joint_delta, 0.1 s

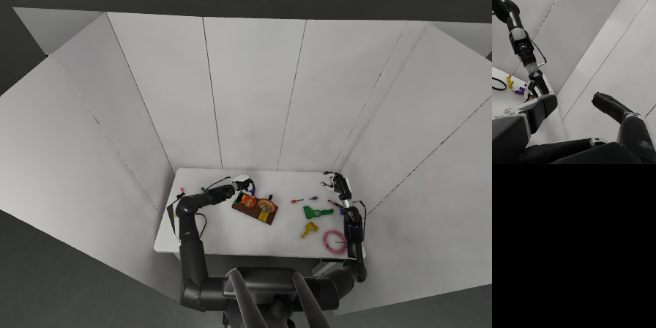R joints -16 -47 -4 7 40 -6 15, 496 -343 370, 24 97 11, 79 -26 55, 35, tips -9 121 178, -7 179 178, -9 119 109, -35 125 113, -59 129 105. L joints -77 30 -104 20 -51 8 7, 559 3 136, -25 -56 -79, 91 -42 1, 15, tips 7 132 178, 7 169 177, 12 121 112, 39 124 115, 64 129 106. Camera -107 55 1200, 64 -1 -77, 1 -100 1

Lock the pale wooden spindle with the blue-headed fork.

R500500500500500500500505t500501500i500499500m500500500r500500500 L502494483510489487501485t500500500i500500500
